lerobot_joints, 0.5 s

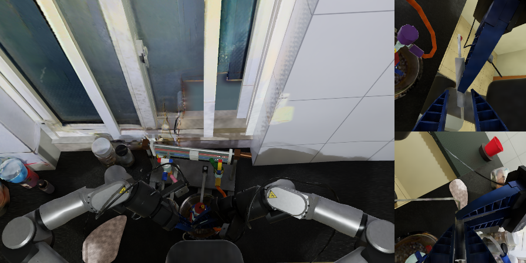R joints -63 -81 62 -125 41 -42 -36, 243 -11 285, -21 84 -50, 49 53 69, 12. L joints -64 71 -53 -119 -51 -62 -89, 234 16 282, -32 -72 -62, -65 -31 69, 29. Camera 45 -24 1316, 45 1 -89, -1 -100 -2
{"right_j1.pos": -63.5, "right_j2.pos": -81.5, "right_j3.pos": 61.7, "right_j4.pos": -125.4, "right_j5.pos": 40.7, "right_j6.pos": -42.4, "right_j7.pos": -35.5, "right_grip.pos": 11, "left_j1.pos": -64.5, "left_j2.pos": 71.4, "left_j3.pos": -52.6, "left_j4.pos": -119.2, "left_j5.pos": -51.3, "left_j6.pos": -61.6, "left_j7.pos": -88.5, "left_grip.pos": 28}

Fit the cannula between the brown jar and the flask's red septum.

{"right_j1.pos": -63.5, "right_j2.pos": -81.5, "right_j3.pos": 61.7, "right_j4.pos": -125.4, "right_j5.pos": 40.7, "right_j6.pos": -42.4, "right_j7.pos": -35.5, "right_grip.pos": 0, "left_j1.pos": -64.5, "left_j2.pos": 70.8, "left_j3.pos": -53.6, "left_j4.pos": -119.6, "left_j5.pos": -51.7, "left_j6.pos": -60.6, "left_j7.pos": -88.3, "left_grip.pos": 26}
